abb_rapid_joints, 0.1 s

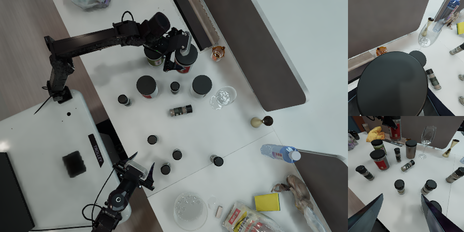R joints 34 52 39 -15 1 -3, 267 -128 194, 70 49 -51, 57 -82 0, 65. L joints -9 125 126 -42 23 17, 577 165 211, 62 -47 -63, -59 -81 3, 82. Camera 417 -87 948, 4 8 -100, 91 -42 0
T_ROB_R: MoveAbsJ [34.5,51.6,39.2,-15.3,1.5,-2.9], vmax, fine, tool0;
T_ROB_R: g_MoveTo 65.5;
T_ROB_L: MoveAbsJ [-9.1,124.9,125.8,-42.0,22.8,17.1], vmax, fine, tool0;
T_ROB_L: g_MoveTo 82.4;

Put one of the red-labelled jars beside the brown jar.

T_ROB_R: g_MoveTo 65.9;
T_ROB_L: MoveAbsJ [-6.5,125.8,118.9,-32.7,26.2,19.4], vmax, fine, tool0;
T_ROB_L: g_MoveTo 41.1;
